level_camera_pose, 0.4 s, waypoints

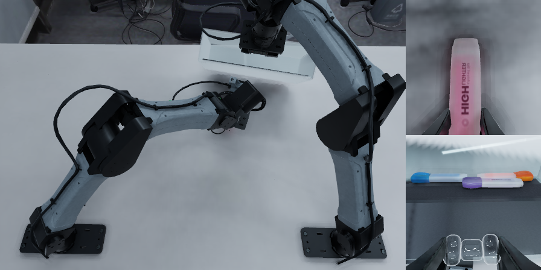R 149 499 523, 9 90 43, 98 0 -21, 41. L 100 699 459, 20 78 59, 95 0 -32, 24. Camera 712, 0 88 48, 100 -1 0
R537625381509590543598500479041 L525675365520578559595500468024

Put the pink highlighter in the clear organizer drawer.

R537625381509590543598500479035 L517658356519580557594501466000
